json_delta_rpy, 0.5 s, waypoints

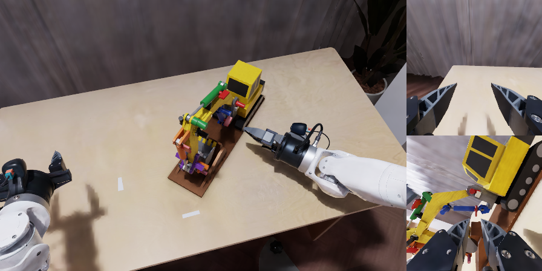R 512 -166 95, 70 71 -1, 26 -26 -93, 21. L 483 339 200, 90 8 -43, 9 -100 0, 68. Camera 84 62 819, 52 -12 -84, -23 -97 0

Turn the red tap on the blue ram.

{"right": {"position": {"x": 43.5, "y": 36.6, "z": -3.7}, "rotation": {"roll": 1.5, "pitch": 1.2, "yaw": 0.2}, "grip": 0.24}, "left": {"position": {"x": -0.1, "y": 0.1, "z": -0.2}, "grip": 0.81}}
